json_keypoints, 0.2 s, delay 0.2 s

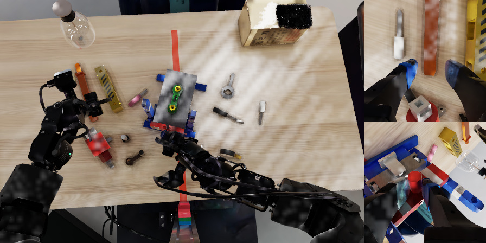R 266 32 97, 56 52 -65, 19 68 71, 14. L 365 256 58, 37 14 -92, 30 -95 -2, 34. Camera 154 1 750, 22 -2 -98, -5 -100 1
{"right": {"points": [199.2, -30.9, 174.9, 262.7, 20.6, 85.4, 269.1, 43.5, 109.5]}, "left": {"points": [321.4, 239.6, 168.6, 373.4, 230.6, 57.5, 357.0, 282.1, 58.8]}}

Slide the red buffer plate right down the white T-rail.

{"right": {"points": [200.2, -29.6, 170.4, 264.0, 27.6, 85.8, 267.7, 41.1, 100.1]}, "left": {"points": [321.4, 239.8, 168.7, 373.5, 230.9, 57.6, 357.1, 282.3, 58.9]}}
